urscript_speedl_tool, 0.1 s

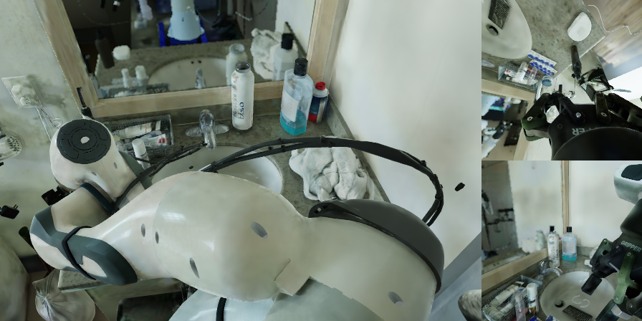R -363 623 482, -43 82 38, -66 0 -75, 60. Camera 867, 0 74 67, 100 0 0

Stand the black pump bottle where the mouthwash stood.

halt
